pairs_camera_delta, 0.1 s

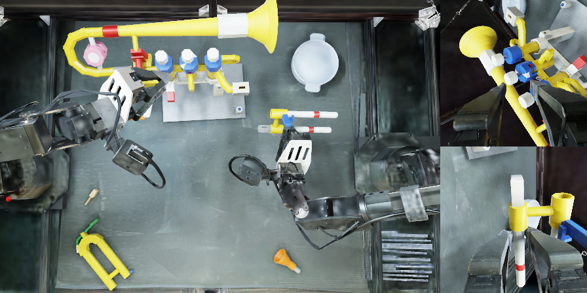R 151 -36 719, -5 -74 67, 6 -68 -73, 13. L -100 -109 556, 68 -40 61, -49 38 79, 29. Camera 857, 2 -8 -100

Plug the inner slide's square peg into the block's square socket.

R: position x=+1 y=-27 z=-21 rotation rx=+11.6 ry=-0.3 rz=-0.7 grip=-13 | L: position x=+0 y=+0 z=+0 grip=+1
